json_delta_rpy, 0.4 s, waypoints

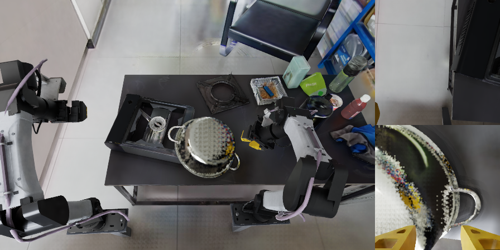R 248 -274 130, 18 46 -87, -38 -78 -49, 33. L 275 348 314, 46 0 -89, 2 -100 1, 94. Camera -124 -13 889, 51 -3 -86, -5 -100 1

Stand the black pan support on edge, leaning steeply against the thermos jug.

{"right": {"position": {"x": 161.2, "y": 42.0, "z": 3.9}, "rotation": {"roll": -21.4, "pitch": 0.0, "yaw": -3.8}, "grip": 0.37}, "left": {"position": {"x": 0.1, "y": 0.0, "z": 0.1}}}
